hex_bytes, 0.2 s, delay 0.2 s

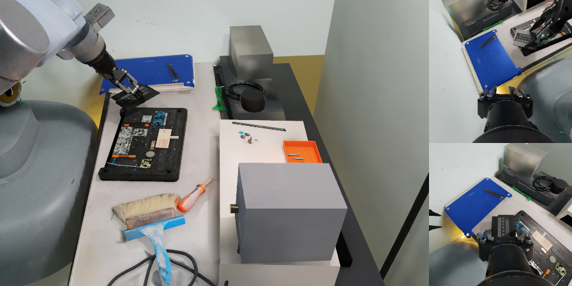R -211 585 897, 33 87 36, 73 0 -69, 80. L -348 574 1064, 36 93 -3, -39 12 -91, 40. Camera 656, 0 64 77, 100 0 0

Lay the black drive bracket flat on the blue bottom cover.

8EE6FD88B82182C7B065D8008008008008008009CF
